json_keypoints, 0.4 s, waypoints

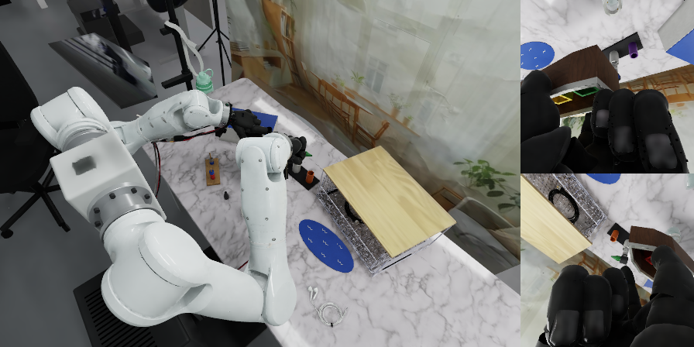R 429 -49 307, -4 31 -95, -100 -9 1, 36, tips -3 -121 194, 16 -156 193, 11 -119 114, 15 -111 103, 21 -115 96. L 438 99 249, -1 -44 -90, 100 0 -1, 57, tips -46 117 206, -36 184 204, -11 118 119, -7 114 105, 2 117 92. Camera 42 -428 964, 37 47 -80, 79 -61 0
{"right": {"points": [433.6, -86.4, 420.5, 456.8, -46.5, 306.2, 400.8, -51.4, 307.0], "thumb": [-3.1, -120.8, 194.0], "index": [15.7, -156.4, 193.2], "middle": [10.6, -119.1, 113.5], "ring": [14.8, -110.9, 102.9], "little": [20.8, -114.7, 96.1]}, "left": {"points": [438.7, 151.1, 357.3, 476.2, 98.8, 248.9, 399.5, 98.7, 249.6], "thumb": [-46.4, 116.6, 205.9], "index": [-35.8, 183.8, 203.8], "middle": [-11.2, 118.0, 118.9], "ring": [-7.2, 114.4, 105.2], "little": [1.9, 117.2, 92.1]}}

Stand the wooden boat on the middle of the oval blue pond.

{"right": {"points": [440.5, -51.6, 418.6, 469.8, -7.4, 306.8, 409.8, -7.8, 307.0], "thumb": [-2.2, -121.5, 193.7], "ring": [14.7, -111.0, 102.8]}, "left": {"points": [438.8, 151.0, 357.2, 454.4, 98.7, 249.0, 421.1, 98.7, 249.4], "thumb": [-46.6, 116.5, 205.9], "index": [-36.0, 184.1, 203.8], "little": [1.9, 117.3, 92.0]}}
